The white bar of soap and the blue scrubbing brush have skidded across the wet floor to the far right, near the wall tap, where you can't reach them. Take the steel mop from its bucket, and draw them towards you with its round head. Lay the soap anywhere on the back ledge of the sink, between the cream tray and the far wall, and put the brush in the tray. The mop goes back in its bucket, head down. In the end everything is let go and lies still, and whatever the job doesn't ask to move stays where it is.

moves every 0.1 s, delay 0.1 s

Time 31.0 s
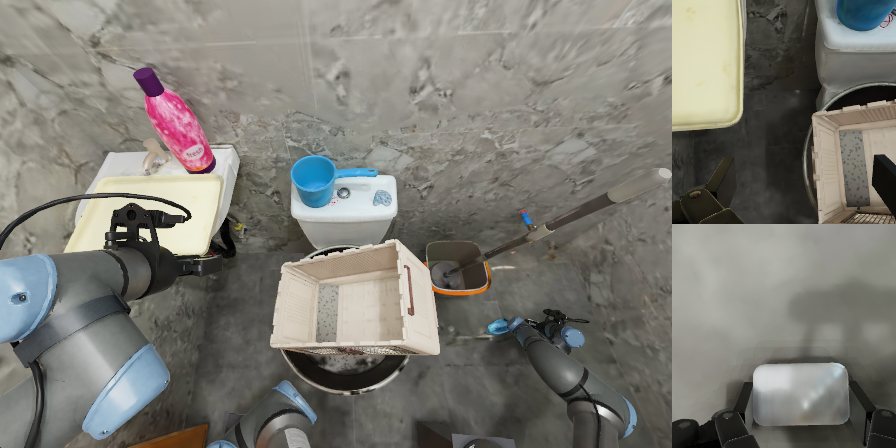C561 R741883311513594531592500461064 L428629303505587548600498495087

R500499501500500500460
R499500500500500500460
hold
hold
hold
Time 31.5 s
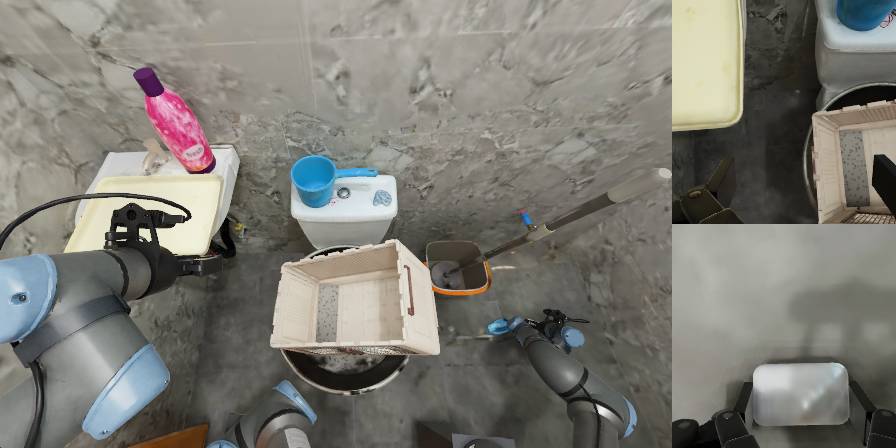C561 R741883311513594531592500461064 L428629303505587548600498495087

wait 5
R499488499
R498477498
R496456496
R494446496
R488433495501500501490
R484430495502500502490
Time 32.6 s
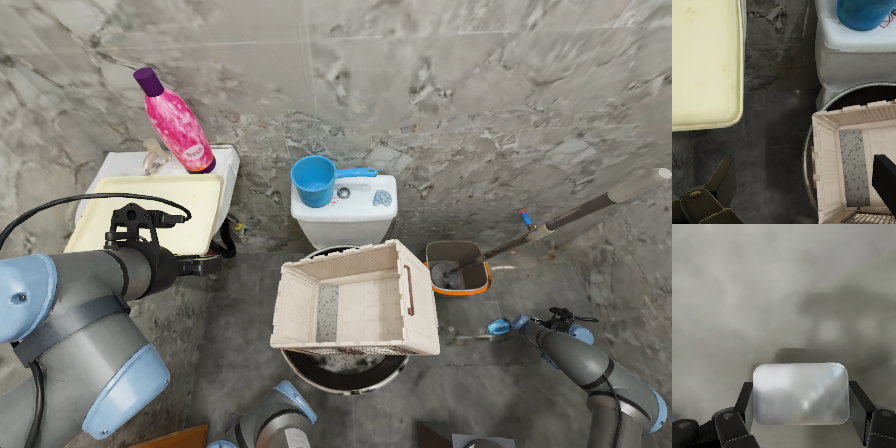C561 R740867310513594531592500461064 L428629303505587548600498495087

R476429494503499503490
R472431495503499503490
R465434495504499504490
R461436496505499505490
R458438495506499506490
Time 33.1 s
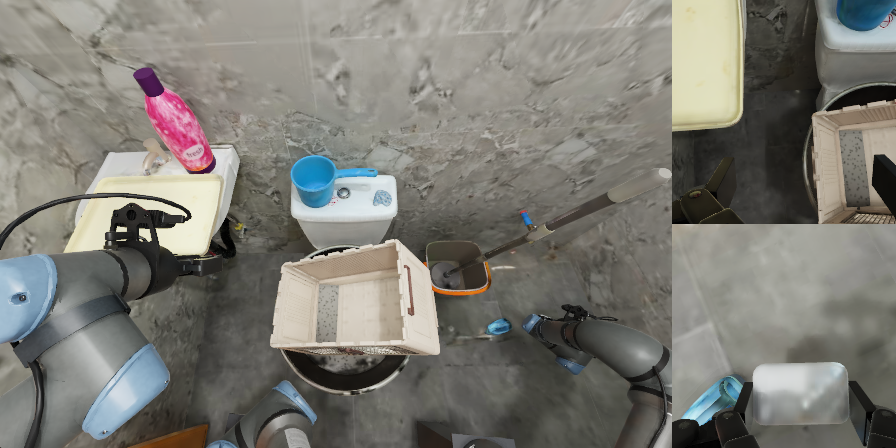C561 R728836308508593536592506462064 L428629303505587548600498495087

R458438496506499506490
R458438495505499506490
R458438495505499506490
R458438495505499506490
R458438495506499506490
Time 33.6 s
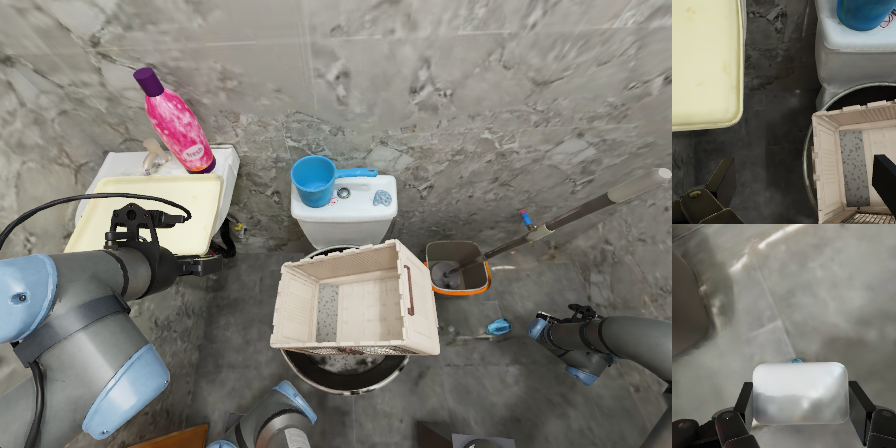C561 R709808305499590543592518464064 L428629303505587548600498495087

R457437495506499506490
R457438495506499506490
R457438495505499506490
R458438495505499506490
R458437495505499506490
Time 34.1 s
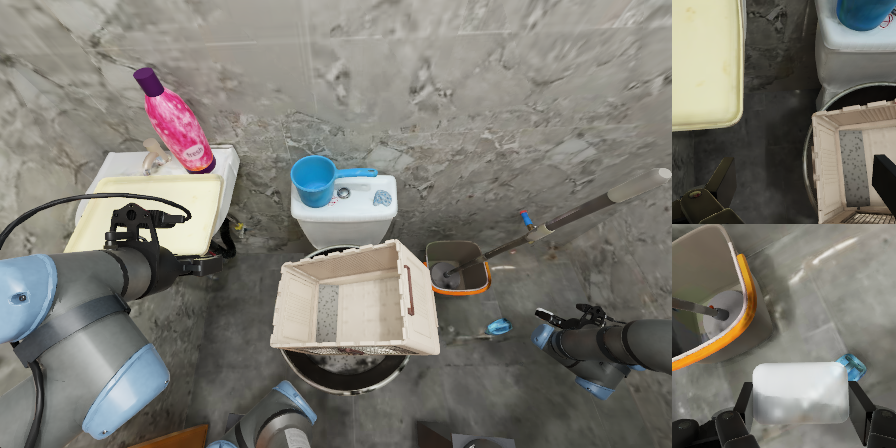C561 R690780303490585551590530468064 L428629303505587548600498495087

R458438495506499506490
R457438495506499506490
R457438495505499506490
R457438495505499506490
R458438495505499506490
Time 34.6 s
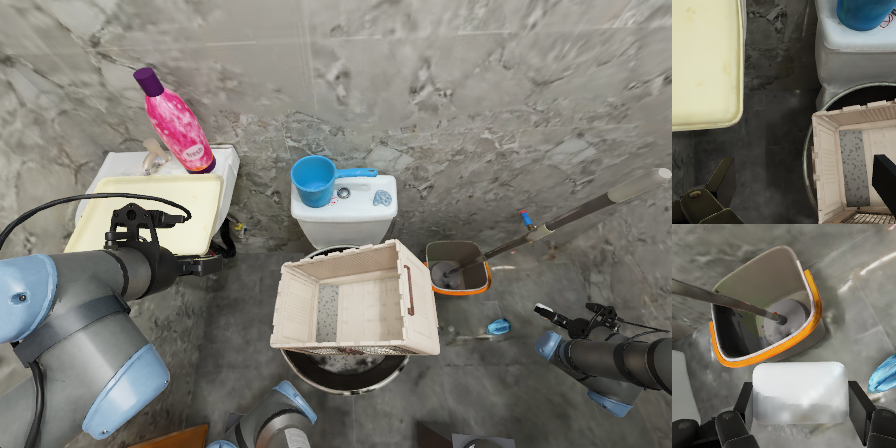C561 R671752301482580558587540472064 L428629303505587548600498495087

R457439495506499507490
R457438495505499507490
R457439494505499507490
R457438495505499506490
R456440496506498507490 L511498502497498497487
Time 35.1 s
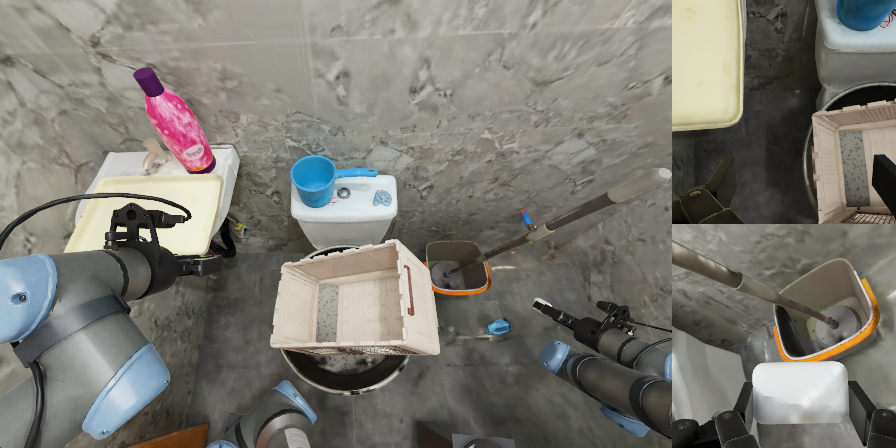C561 R652724299473572564583551477064 L428629303505587548600498495087

R454440497507498507490 L522496504494497495487
R453442499507498508490 L538492506490494491488
R451442500508499509490 L545491507488493489500
R450444502508498510490 L550490509487492487500
R448445503509498510490 L550490509486493488500
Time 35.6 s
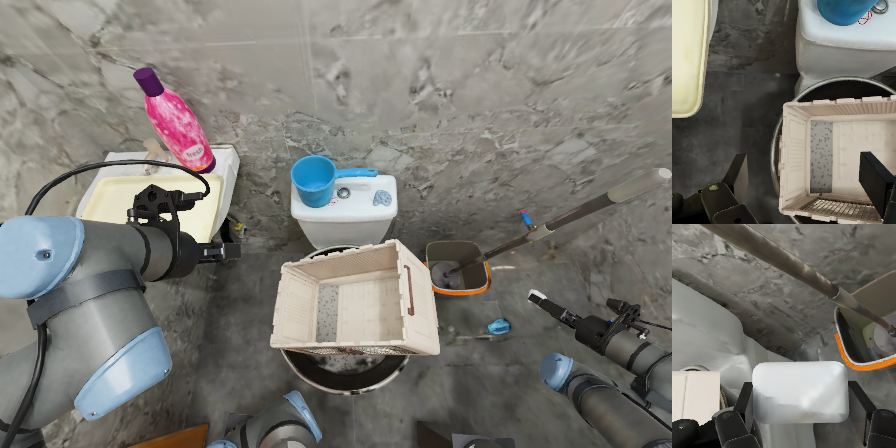C561 R631697299463561571576563485064 L441627305512592538599486503074

R447447505509498511490 L550490509486493488500
R446448506510498512490 L551489509486493488500
R445449508511498513490 L551490509487492487500
R444450510512498513490 L551489509487492488500
R443453512512498514490 L551490508486492488500
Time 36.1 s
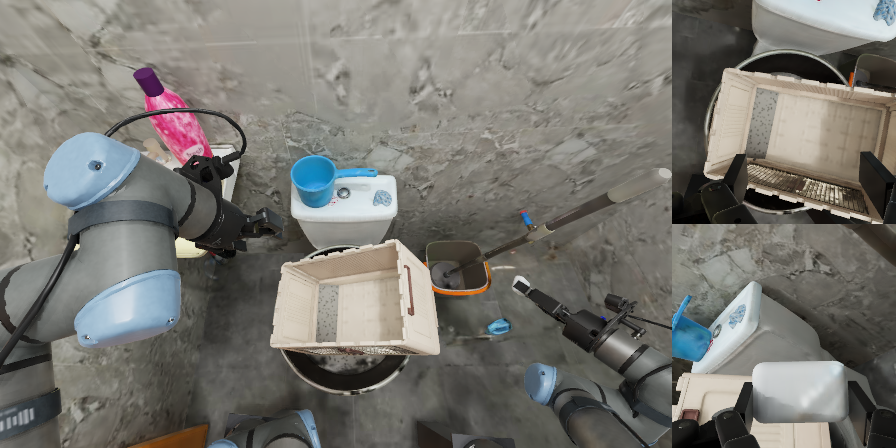C561 R607672302452541578564577499064 L464622310527594520593470519074

R442454512512497514490 L551489509486493488500
R441457514512497515490 L551489509486492487500
R440458515513497515490 L551489509487492487500
R440459516513497516490 L551489509487492488500
R440458516514497516490 L551490509487493488500
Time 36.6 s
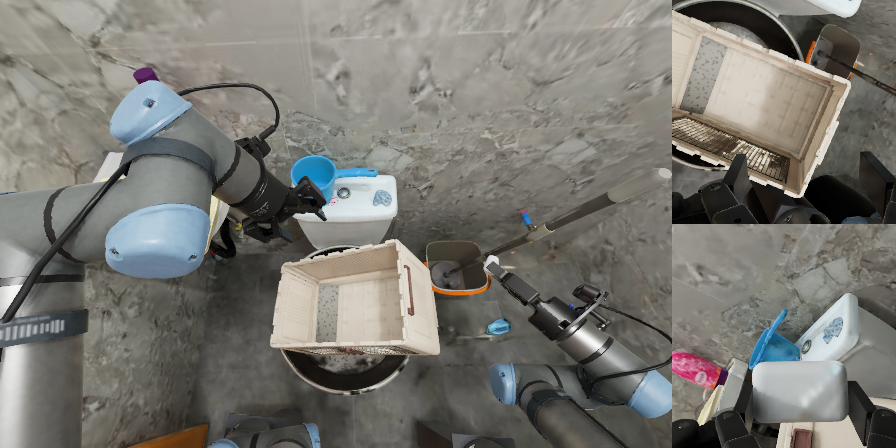C561 R581651308443512581545588518064 L487617313543590505583458538074

R441458517513497516490 L551489509486493488500
R441459517513497516490 L551489509486492487500
R441459517513497515490 L551489509486492488500
R441459517514498515490 L551489509486492488500
R449465515512498513490 L548490508487493488500
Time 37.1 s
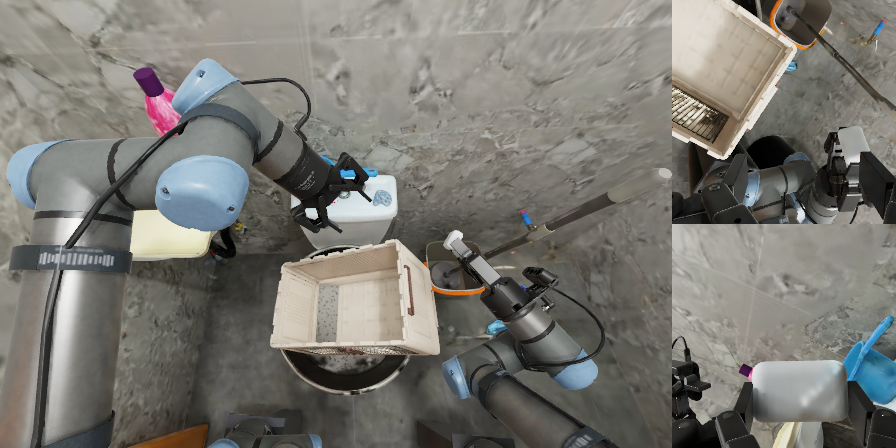C561 R554632315440480577521589539064 L510612317560580493569454556074

R457470512510498512490 L546490508488493489500
R471481508506498508490 L534493506491495492500
R479487506504499505490 L524494505494497495500
R491496503 L510497502498499497500
R496499502 L505499501
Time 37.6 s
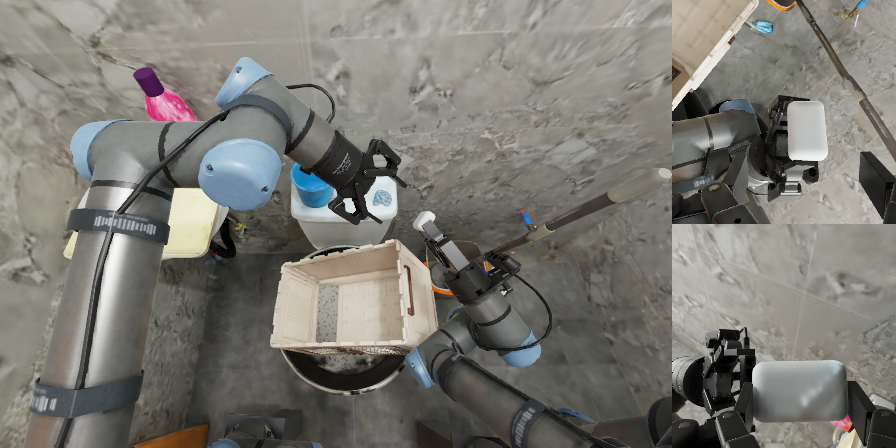C561 R539620320442462572507586551064 L526609320571570487557455568074

hold
hold
hold
hold
hold
hold
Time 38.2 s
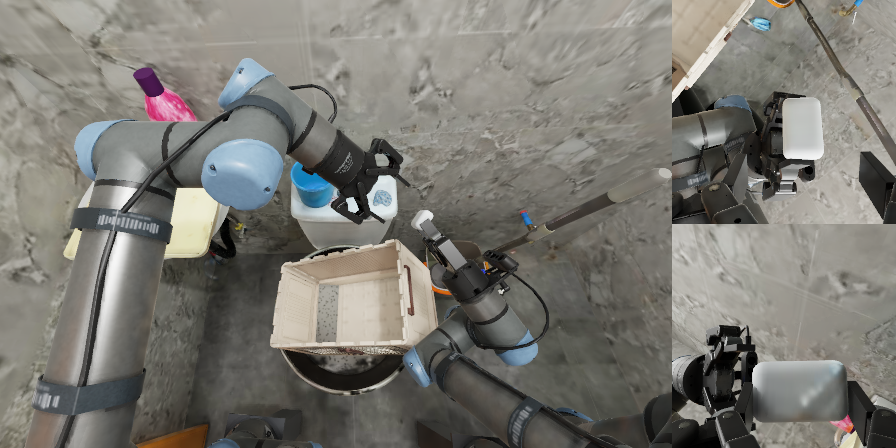C561 R538620320442462572507586551064 L527608320571569487557454568074

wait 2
L507507500
L513514501
L520521501
L521522501
L520521500
L516517499
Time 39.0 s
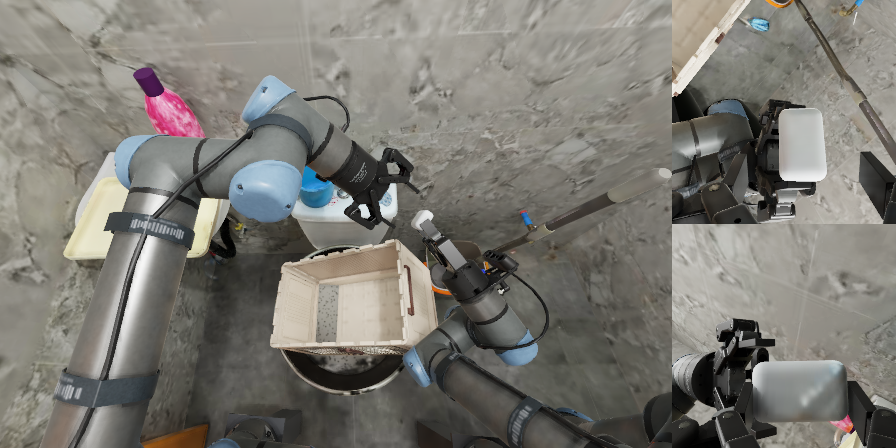C561 R538620320442462572507586551064 L533615321571569487557454568074

L514514499
L513514498
L513513498
L511511498
L507506499499500500460
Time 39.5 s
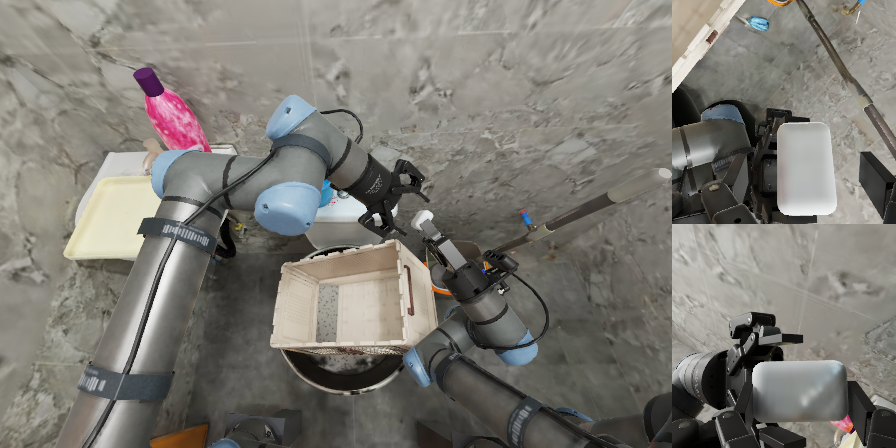C561 R538620320442462572507586551064 L539621320571569487557454568074

L503504500499500500460
L500501500499500500460
L500500500500500500460
L500500500500500500460
L500501500500500501460
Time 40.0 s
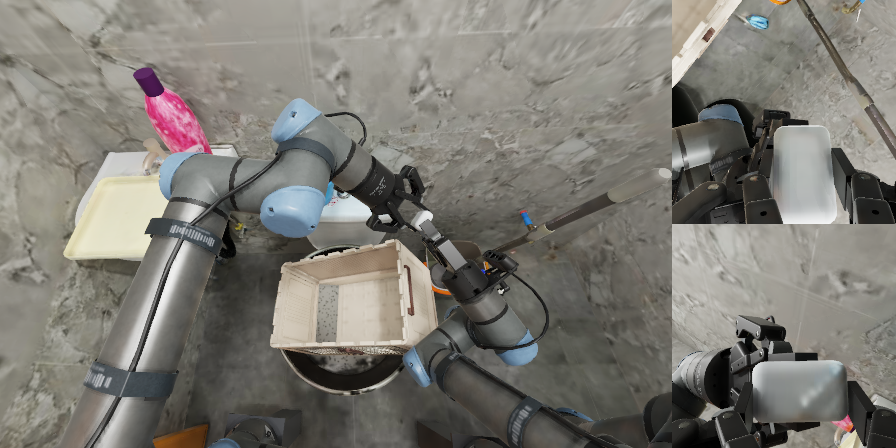C561 R538620320442462572507586551064 L541622320571569487557454569040

L500501500500500501460
L500501500500500501460
hold
hold
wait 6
R501500500500500500525
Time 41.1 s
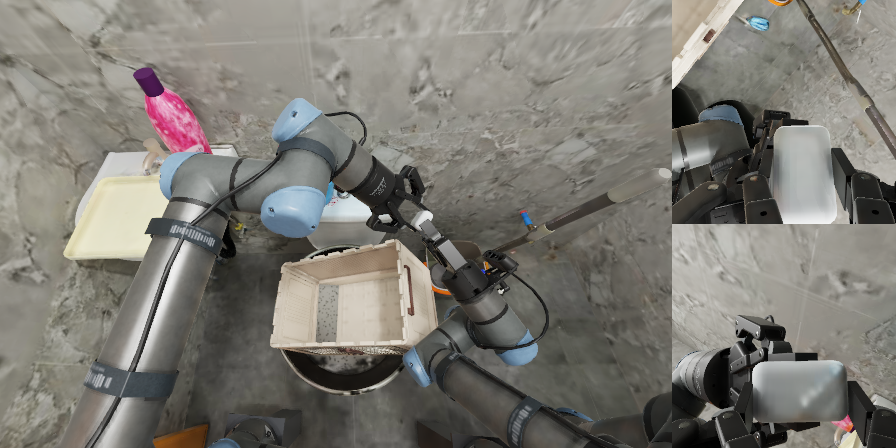C561 R538620320442462572507586551064 L541622320571569487557454568040

R501500500500500500525
R502500498500500500525
R502501497500500500518
R502501497
hold
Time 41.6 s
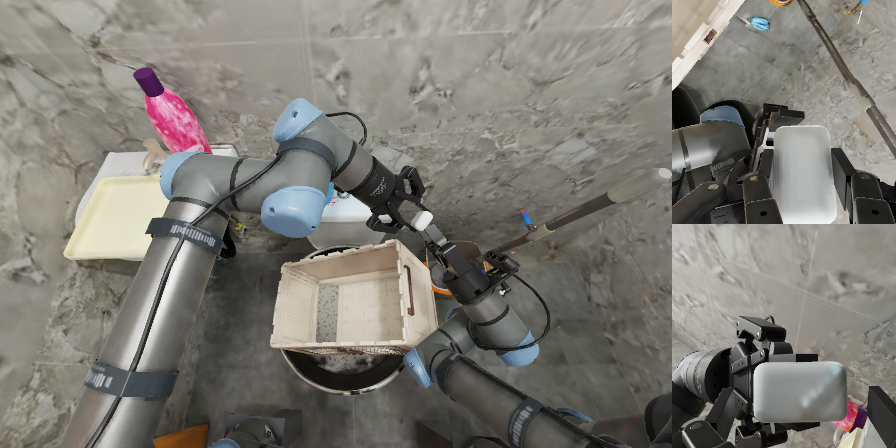C561 R539621319442462572507586551088 L541623320571569487557455568040

hold
hold
R507504491 L491492501
R515509482 L482483503
R530520472498502496467 L463473507
R539527469496503492467 L452469509502500502490
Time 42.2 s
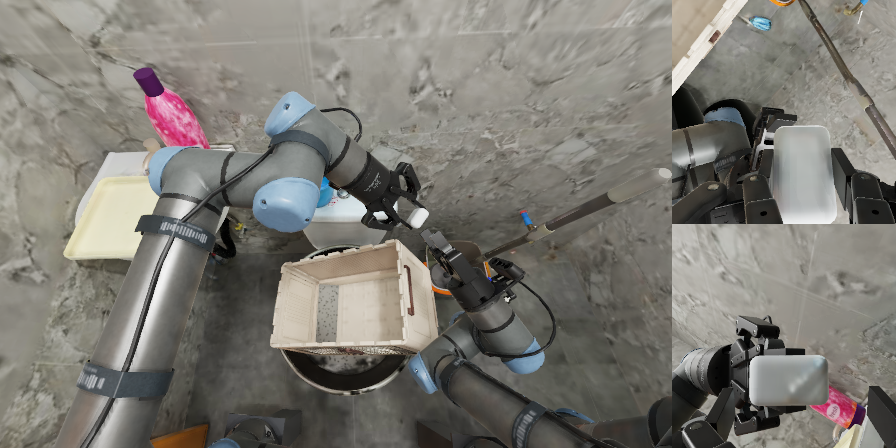C561 R542623315442463572508586551088 L537619320571569486557455569040

R550536474491506482469 L437477511504500505490
R554540481487508476486 L431487511506500508490
R558541488485510471500 L425499511507500510490
R557541489485510471500 L424502511508501511490
R557541491485510470500 L424506511508501512490
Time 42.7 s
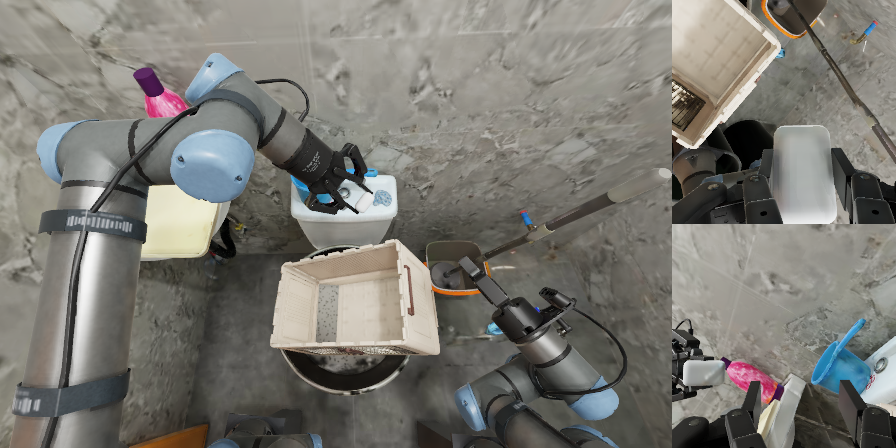C561 R565640306443494582540585533056 L508613325563577491562457565040

R557541490484510470500 L424505511509501511490
R557541490484510470500 L424506511509500511490
R558541490484510470500 L424505511508501511490
R559544490485510471500 L424506511508501512490
R560545491485510471500 L424506511508501512490
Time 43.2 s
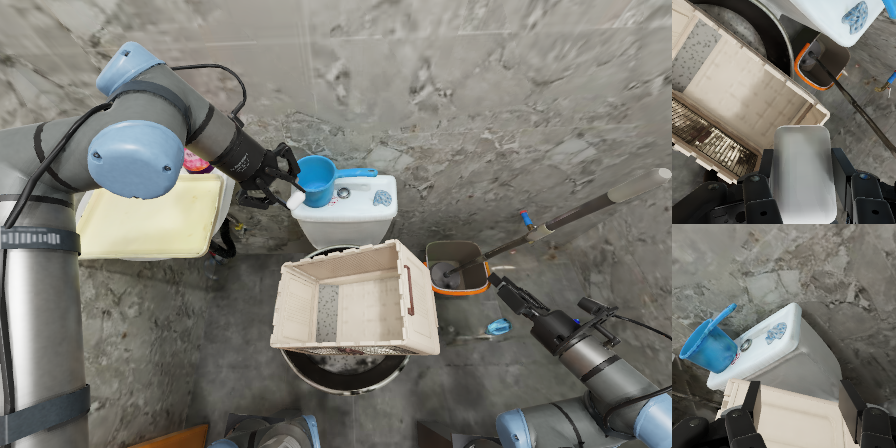C561 R591659301465539585579561505056 L474616330549587501570460559040

R558549492486511474500 L424506512508501511490
R557552493487511475500 L424506511508501511490
R555555494488511479500 L424506511508501511490
R554558494488511480500 L424507511508500512490
R550560495490511484500 L425506511508500512490
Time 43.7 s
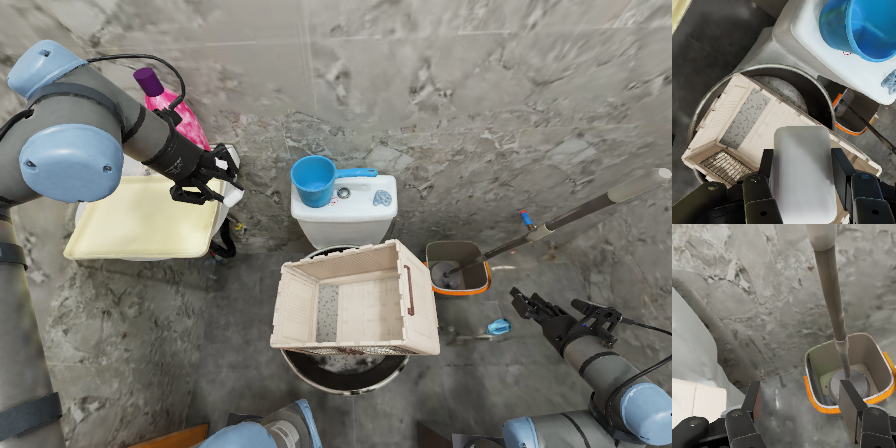C561 R617682298499563578595525481056 L440618336532594512578467553040

R548561496492511485500 L424506511508501511490
R545563497493510489500 L424506511508501511490
R544564498494510491500 L424507511508501511490
R541567499496511494500 L424508511508500512490
R540568499497511495500 L424508511508501511490
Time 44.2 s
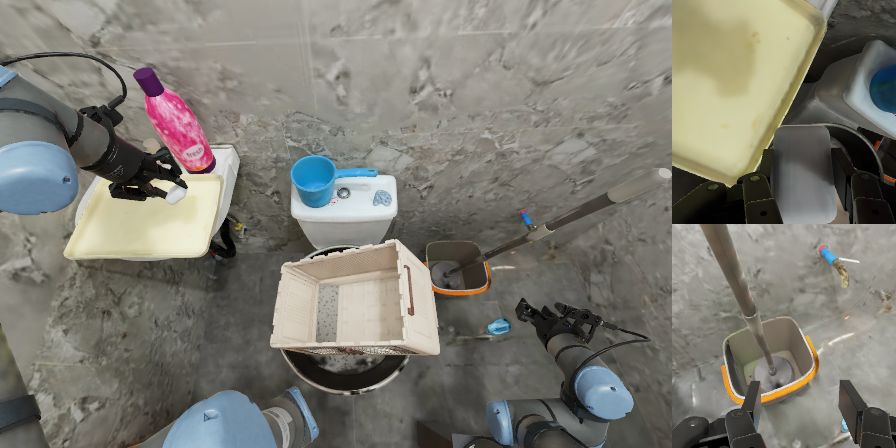C561 R637709297524569568593504463056 L406621341515596523584475549040

R537569500498511497500 L424507512508501511490
R536568501499510498500 L424507512508501511490
R533570502500510499500 L425508516507500512490
R532570502500510500500 L426510518507500511490
R531571502500511500500 L429513526507501511490
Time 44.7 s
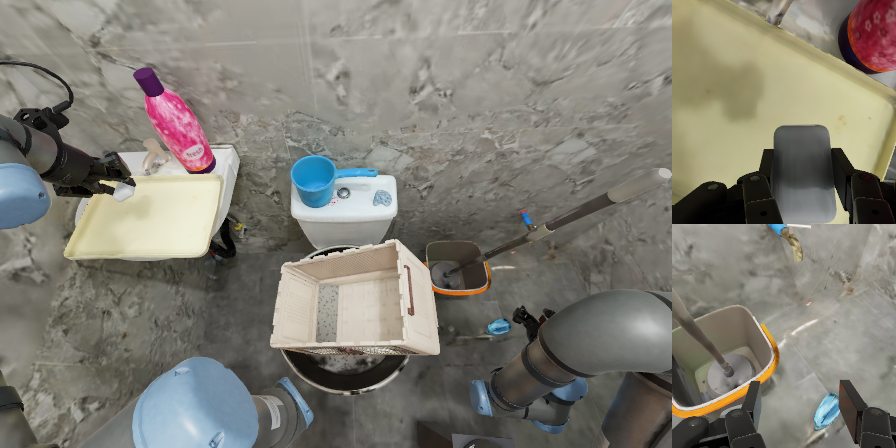C561 R654740297538569562586499448056 L372624347499594535588484545040

R530571502501511500500 L431514530508501510490
R528572502501512499500 L437517540507501510490
R527573503500512499500 L440518544506500509490
R525573503500512499500 L448521551505501509490
R524573503500512500500 L454523555505501508490
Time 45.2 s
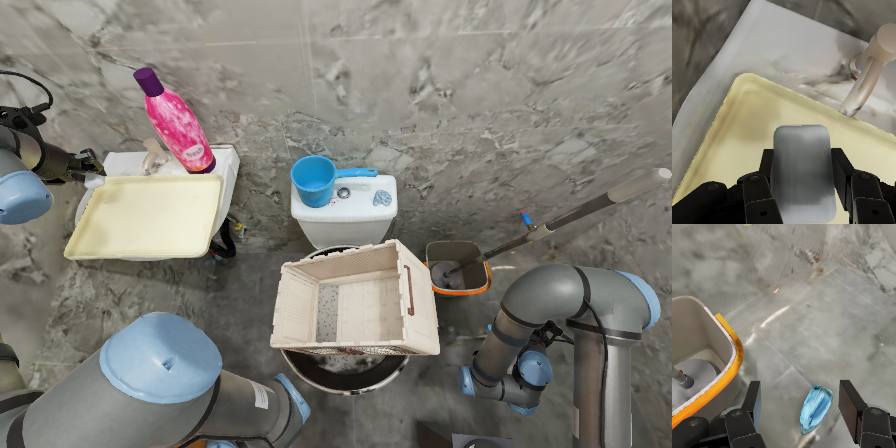C561 R666772299549568555575499434056 L343631363485588545590493543040

R521574502500513500500 L462525560505501506490
R520574503500513500500 L467525562504500505490
R518575503500513499500 L475523555503500504490
R517575504500513500500 L480520548502500504490
R515576503500514500500 L487514533502500502490
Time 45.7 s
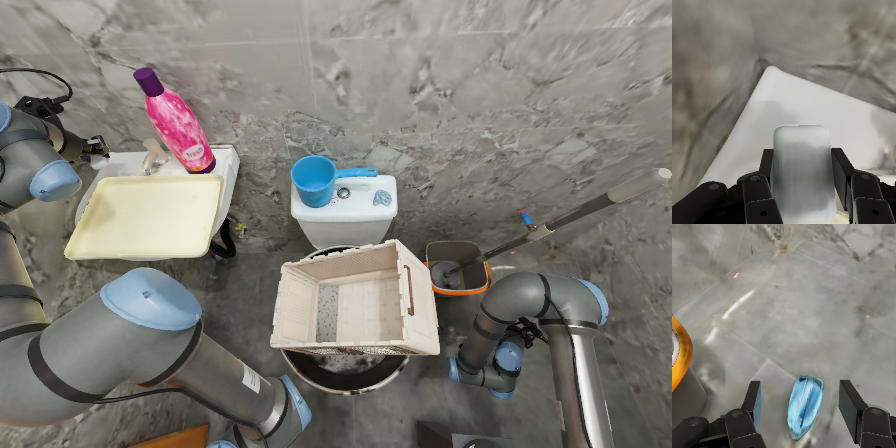C561 R676805301559568544561500420056 L328642389477583550591499542040

R513576504500514500500 L491510524
R511576503500514499500 L496504510
R511575504500514499500 L498501505
R509565503500512499500
R508556503500510500500
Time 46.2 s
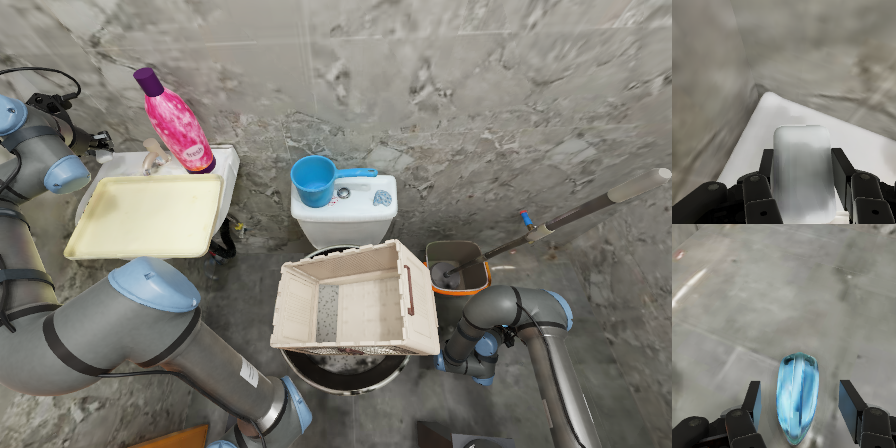C561 R682838303568567531542500409056 L325645397476582551591499542040

R505538501500507500500
R504527501500505500500
R502512499
R500506500
hold
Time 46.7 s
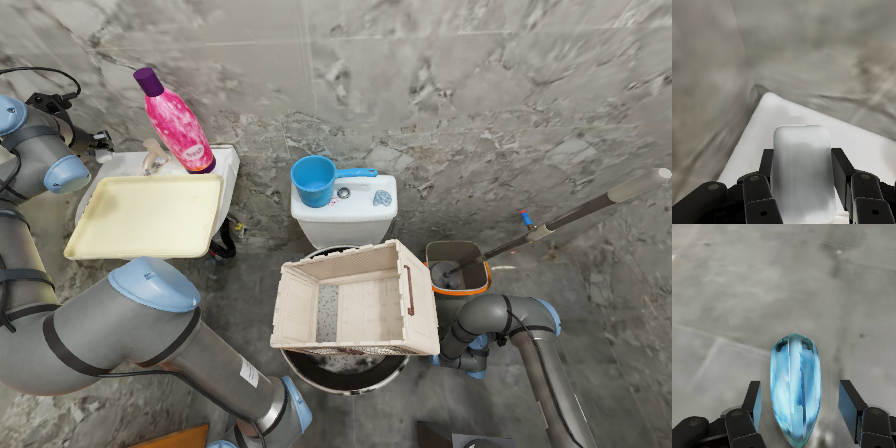C561 R684852304570567525534500406056 L325645397476582552591499542040

hold
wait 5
R508508502500500500490 L498509506
R516516504500501500490 L496517512500500501490
R525526507500501500490 L493524518
R527529507 L493524519
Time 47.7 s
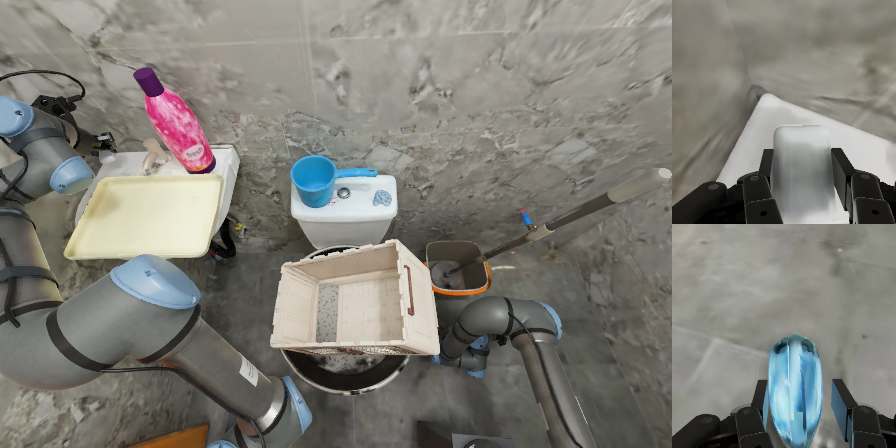C561 R687856305570567524533500406046 L324649399476582551591500542040

R523527506 L494520514
R517522504 L497515509
R511518503 L498511504
R510518503 L499512503
R507517502 L499512501
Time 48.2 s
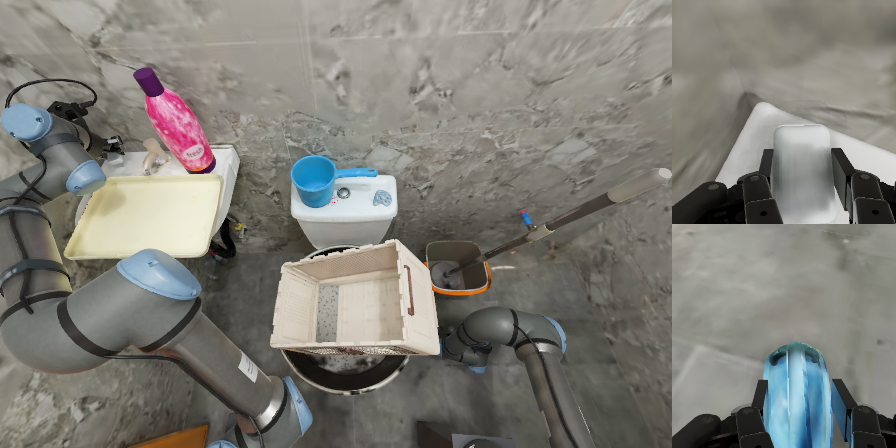C561 R696866307571567524533500405045 L322656404476582552591500542040

R507516502 L499512501
R504510500500500500460 L500508501500501500522
R502505500500500500460 L500504500500501500522
R500500499500500500460 L500501500500500500522
R500500500500500500473 L499501499500500500517
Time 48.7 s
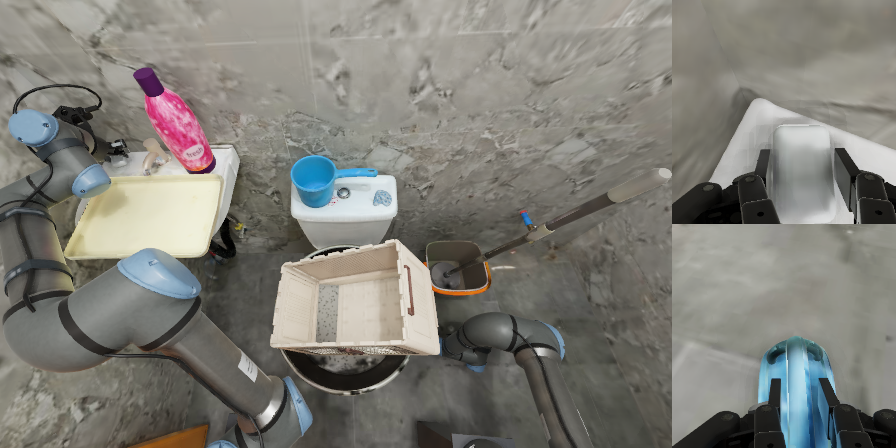C561 R698871308571567524533499405021 L322660405476582552591500542050

R500500500500500500486
R500500500500500500487
R500500500500500500487
R500500500500500500487
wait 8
R497488500 L503490494
R494476500 L506480488
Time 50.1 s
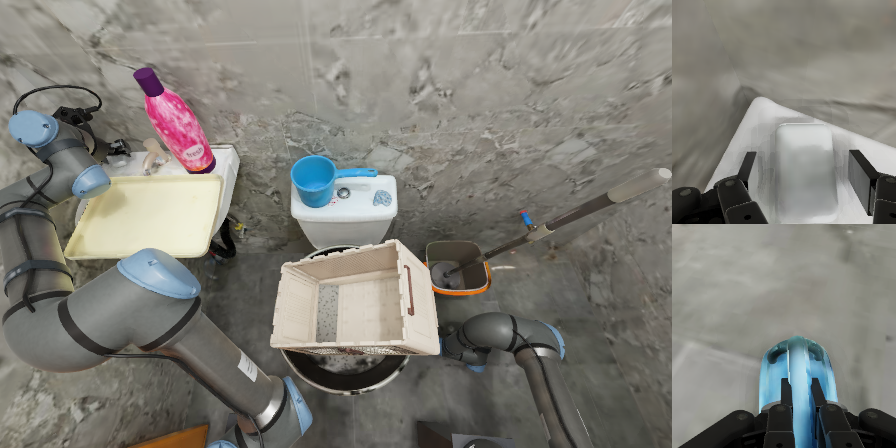C561 R697871307570567524533499405013 L321660404476582552591500542061

R489454501 L511467478
R486442502 L513461474
R482430501501498500490 L514457467501499501500
R480427501501496500490 L513458465502498501500
R477425499501493500490 L514461460504497502500
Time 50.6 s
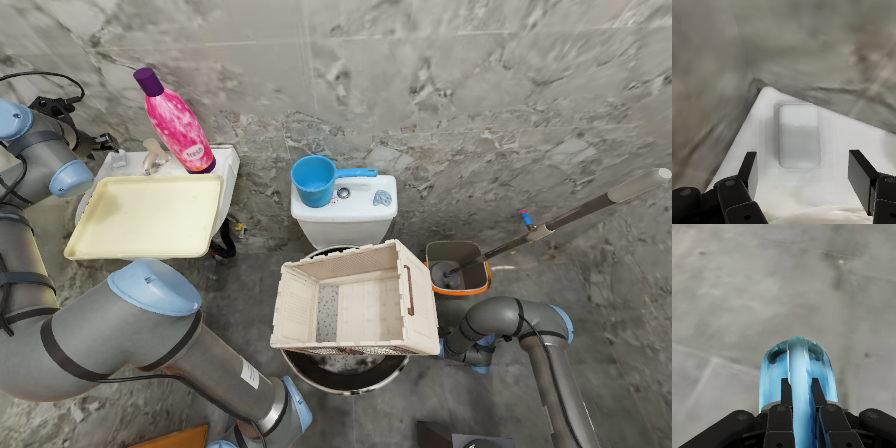C561 R691849307570567525534499406013 L326644394475582552591501542061

R475426498500492500490 L513461458505496503500
R474426497500490500490 L514463455506496504500
R473427497500489500490 L513463454506495504500
R472427496501487500490 L513465454507496503500
R471428495500487500490 L513464454507495503500
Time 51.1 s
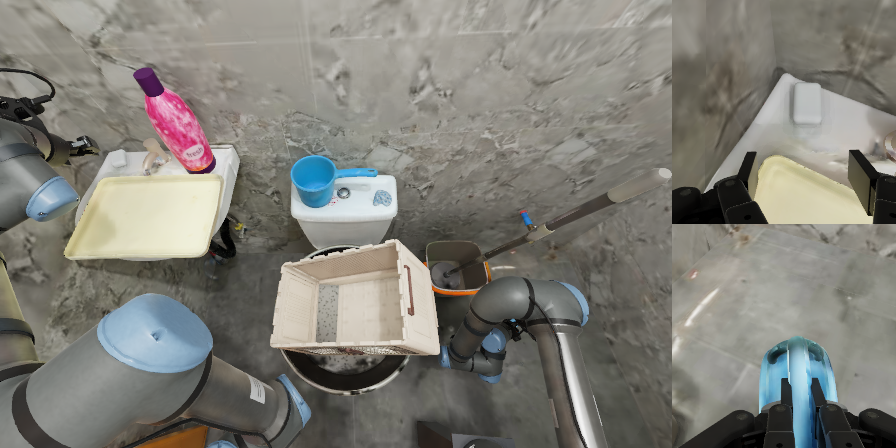C561 R680817305566567534547499412013 L332627374468576557588501548061

R471428494500487500490 L513464454507496503500
R471428495500488500490 L514464454506495504500
R471428494501487500490 L514465454506496504500
R471427495501487500490 L514465454506495504500
R471427494500487500490 L512467457506496503500
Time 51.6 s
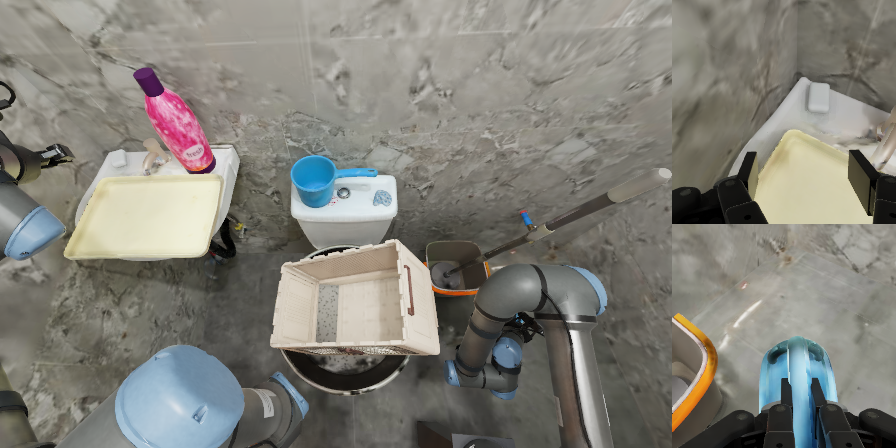C561 R667785302558567547564499423013 L338611353460568562584501554061

R471427495500487500490 L511469461505496503500
R471428494500487500490 L508478472504497502500
R471428494501487500490 L506485480503498502500
R471428494501488500490 L503494491
R471428493500487500490 L501497496
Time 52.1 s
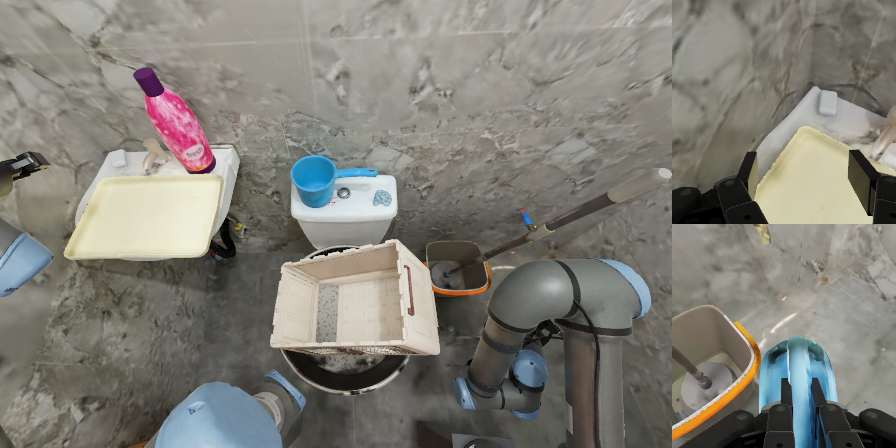C561 R654752299547567558578499437013 L342601339454562564581500559061

R470428493500487500490
R470428493500487500490
R468428495501487500490
R468429496501487500490
R464430497501486500490
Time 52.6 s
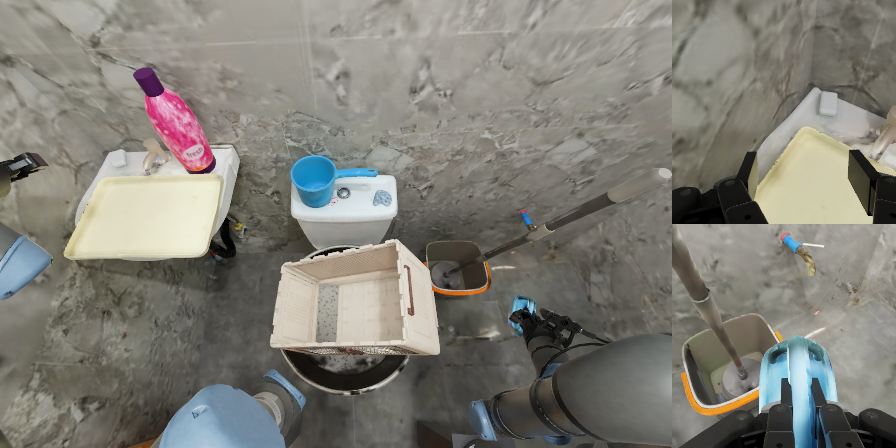C561 R641721296535567566589499454013 L342600339454561564581500559061

R462431498500485500490
R458433500500484501490
R456434503501484501490
R453438506501484501490
R450439507501483500490
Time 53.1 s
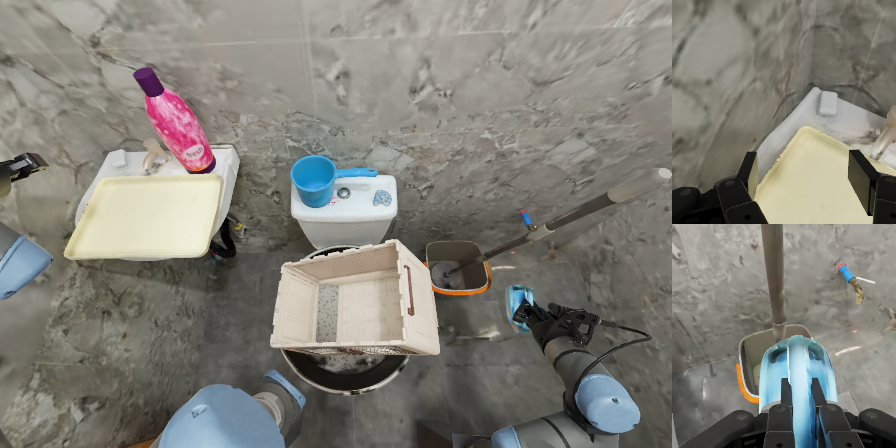C561 R623691296518567572597500476013 L342600339454561564581500558061

R447442510500483500490
R445444510500482500490
R443448513500482500490
R441451514501482500490
R438455517501482500490
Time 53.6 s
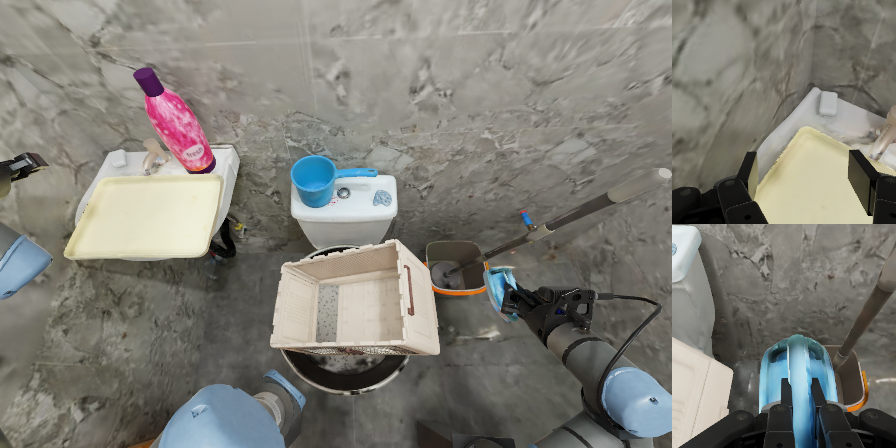C561 R598666300498567574600500503013 L342600339454561564581500558061

R437458518500482500490
R435461518500482500490
R433463518500482500490
R431467517500482500490
R431470517500482500490
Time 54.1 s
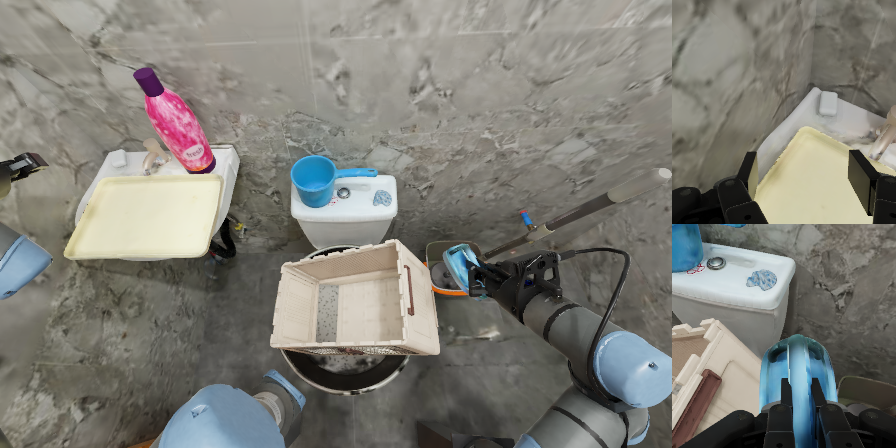C561 R569648308477567571595500531013 L342600339454561564581500558061

R429474516500483500490
R428476516500484500490
R426479515500484500490
R426481515500485500490
R425485514500485500490
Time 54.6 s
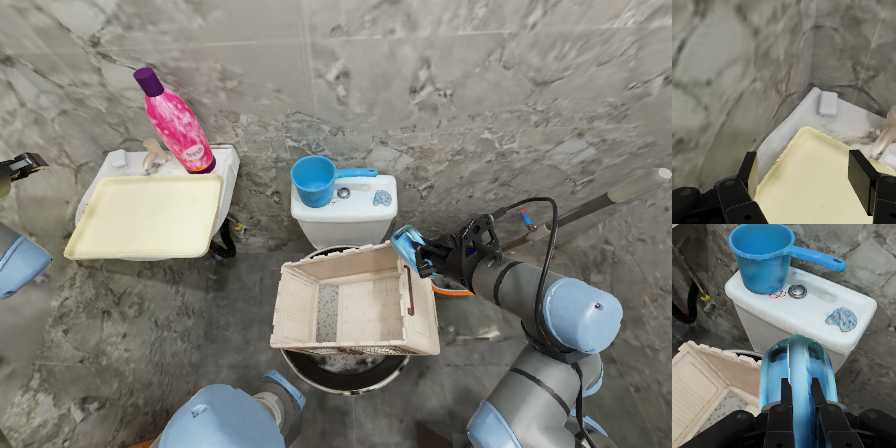C561 R537637315460567563584500554013 L342600339454561564581500558061

R424487514500486500490
R424491513500486500490
R424493512500487501490
R424496511500487501490
R423498511500488500490
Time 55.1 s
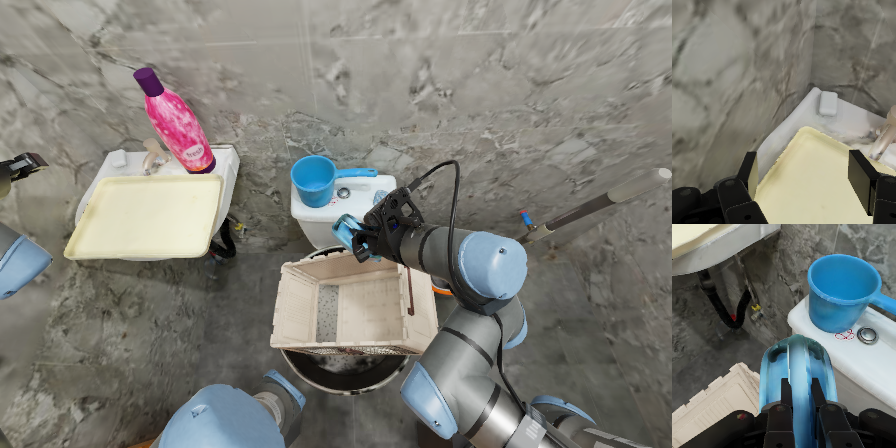C561 R503632321447567552571500571013 L342600339454561564581500558061

R423498511500488500490
R423499511500488500490
R424499511500487500490
R424499511500488500490
R434499510500489500490
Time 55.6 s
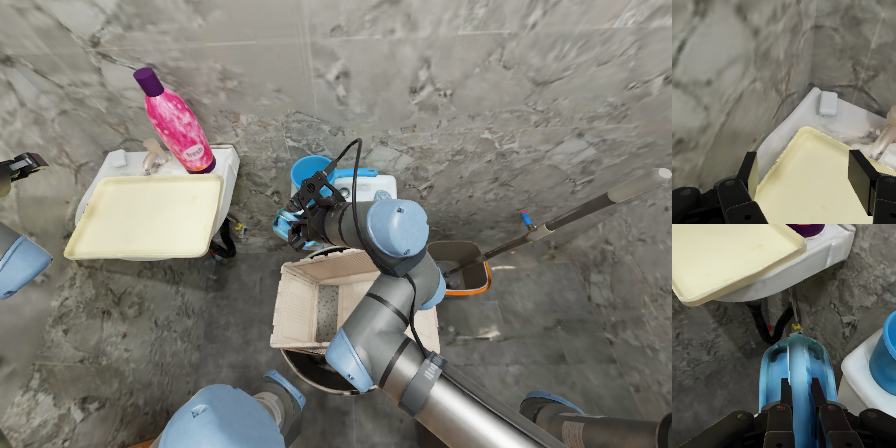C561 R469632327438567541556500583014 L342600339454561564581500558061

R444499508500491500490
R462499505500494500490
R473500503500496500490
R488500501
R494500501
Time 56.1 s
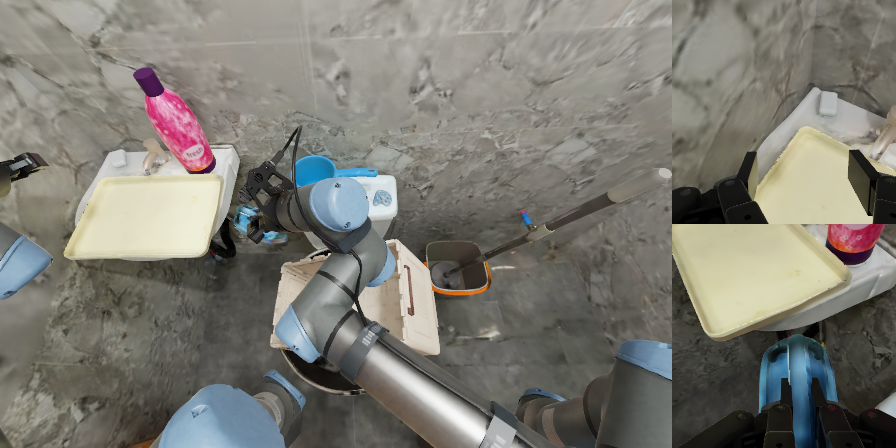C561 R449632330434567535546500589014 L342600339454561564581500558061

hold
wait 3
R488499500500498500490
R477500501500496500490
R457501502500494500490
R446502503500492500490
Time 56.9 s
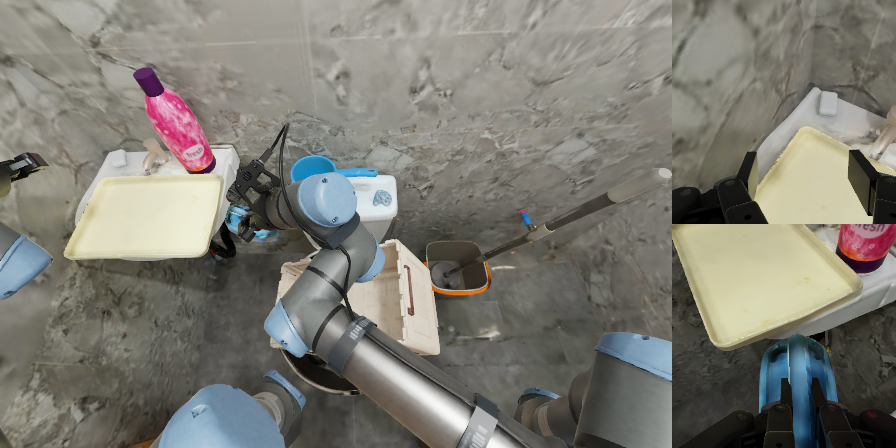C561 R443632330433567532543500590014 L342600339454561564581500558061

R433501503500491500490
R429502503500490500490
R426502503500490500490
R426503504500489500490
R429503504500489500490
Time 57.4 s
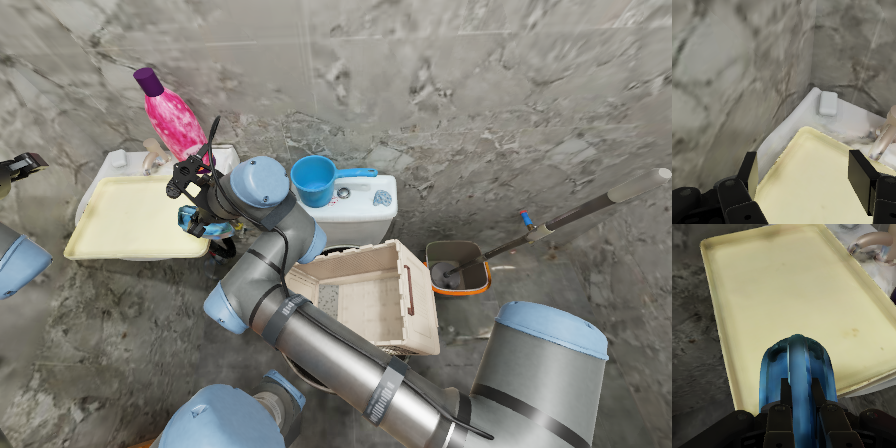C561 R412632331429567522530500595014 L342600339454561564581500558061

R431504503500490500490
R445511502500492500490
R457518502500494500490
R477527501500497499490
R487529500
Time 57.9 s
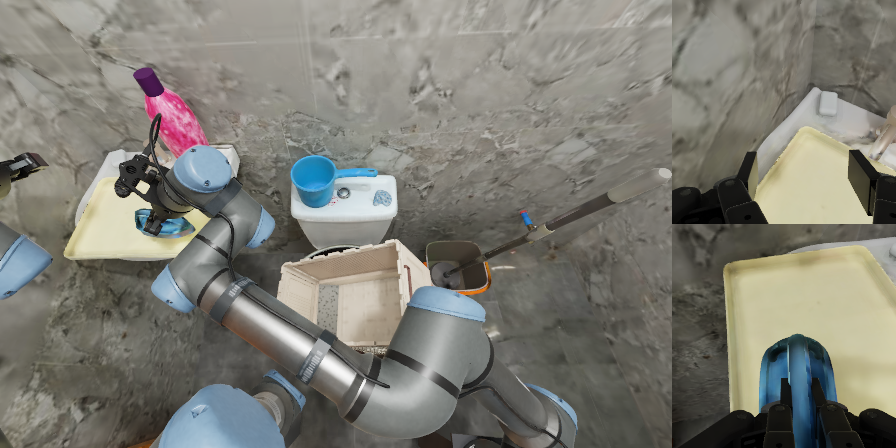C561 R387636333426566513517500599014 L342600339454561564581500558061

R497526500
R499518501
R500512500
R500511500
R501506500500499500537
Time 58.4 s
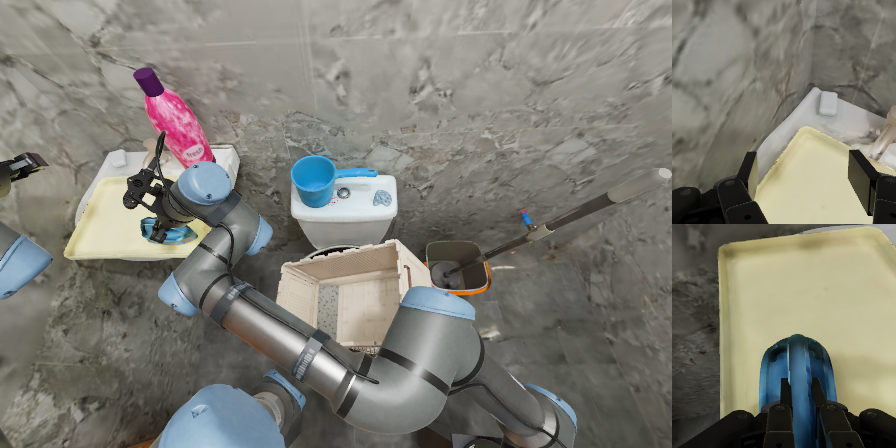C561 R385646333427567513517500599014 L342600339454561564581500558061

R501501500500499501537
R501499500500499501537
R501499501500500500525
R501498500500501500512
R501498500
